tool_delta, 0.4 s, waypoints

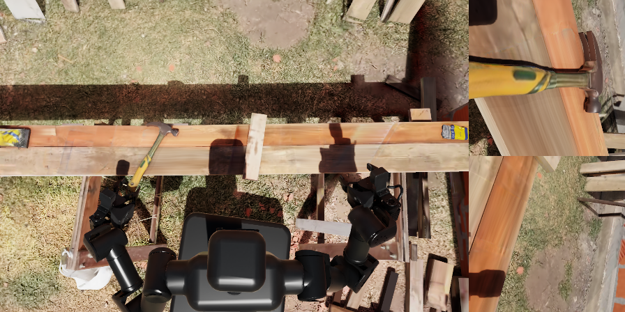R 434 1271 211, -33 58 75, 92 2 39, 105. L -421 1438 171, 38 54 75, 89 1 -46, 65. Camera 1471, 0 98 20, 100 0 0

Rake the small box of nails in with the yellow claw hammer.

L487501510499499500453
